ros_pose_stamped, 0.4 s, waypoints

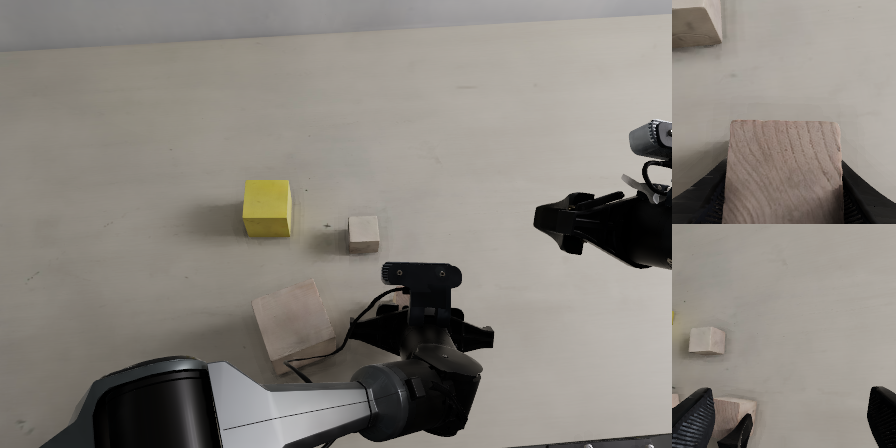R 246 -250 214, 54 29 -79, 1 -94 -34, 85. L 214 -99 34, 57 -6 -82, -11 -99 -1, 49. Camera 5 12 705, 45 -2 -89, -5 -100 0
right_pose: {position: {x: 0.2457, y: -0.2502, z: 0.2140}, orientation: {x: -0.944, y: 0.044, z: -0.281, w: 0.166}}
right_gripper: {position: 0.0851}
left_pose: {position: {x: 0.2138, y: -0.0989, z: 0.0336}, orientation: {x: 0.952, y: -0.053, z: 0.301, w: 0.013}}
left_gripper: {position: 0.0494}

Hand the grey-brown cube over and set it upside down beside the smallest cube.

right_pose: {position: {x: 0.2450, y: -0.2491, z: 0.2171}, orientation: {x: -0.942, y: 0.040, z: -0.286, w: 0.169}}
right_gripper: {position: 0.0852}
left_pose: {position: {x: 0.2142, y: -0.1028, z: 0.0287}, orientation: {x: 0.952, y: -0.054, z: 0.300, w: 0.014}}
left_gripper: {position: 0.0068}
